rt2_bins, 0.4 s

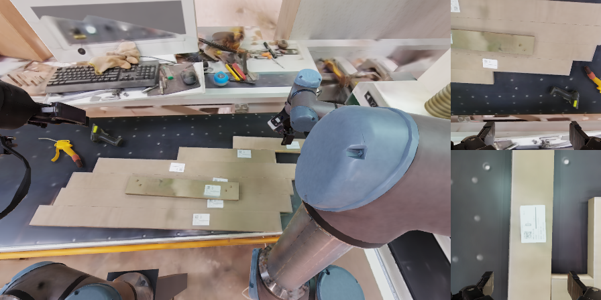R 552 -308 81, 1 0 -100, -100 9 -1, 87. L 377 328 420, 47 -2 -88, 4 100 0, 88. Camera 74 -8 762, 52 -5 -85, -6 -100 2

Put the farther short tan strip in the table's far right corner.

0 128 128 128 128 128 128 1 128 128 128 128 128 128 0
